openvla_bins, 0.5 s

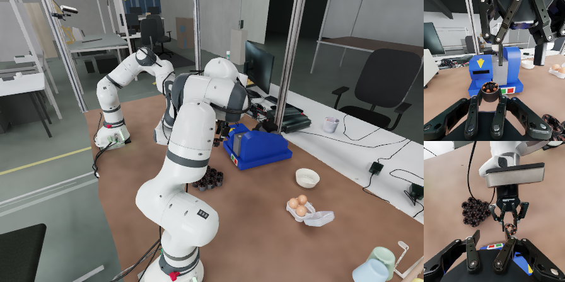R 40 -24 1211, -29 83 48, -21 -55 81, 68. L 19 11 1303, 91 11 39, 28 54 -79, 42. Camera 853, 0 -83 -55

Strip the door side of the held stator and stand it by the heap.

116 133 148 128 128 128 197 126 130 123 129 132 130 7
